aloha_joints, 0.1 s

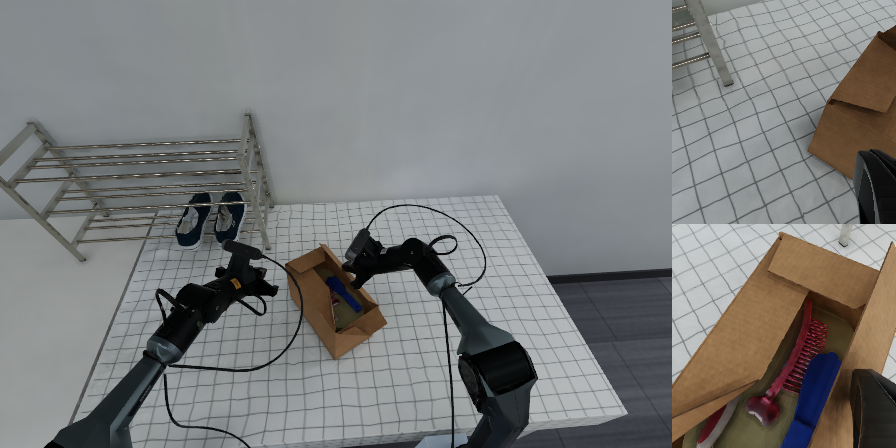R joints 13 103 -87 43 52 -63, 412 -63 223, 35 64 -68, 87 -49 -2, 0. L joints -23 78 -68 -2 34 0, 368 145 270, 70 -29 -65, -38 -92 0, 0. Camera -73 -9 926, 67 -3 -74, -4 -100 1
[-0.409, 1.355, -1.179, -0.043, 0.601, 0.006, 0.00, 0.231, 1.797, -1.518, 0.757, 0.899, -1.106, 0.00]

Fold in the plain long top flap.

[-0.409, 1.355, -1.179, -0.043, 0.601, 0.006, 0.00, 0.290, 1.780, -1.406, 0.790, 0.801, -1.139, 0.00]
